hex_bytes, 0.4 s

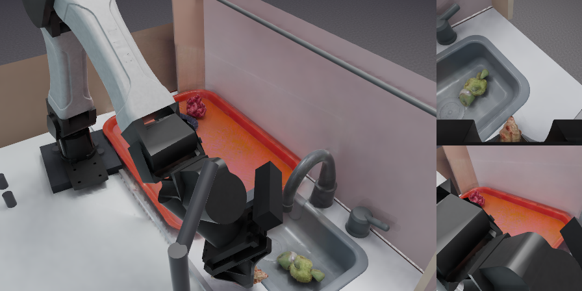R 41 527 347, 67 73 -10, -11 -3 -99, 25. Camera 557, 0 63 78, 100 0 0

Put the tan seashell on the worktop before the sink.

7FA7F68058057FA804CDD
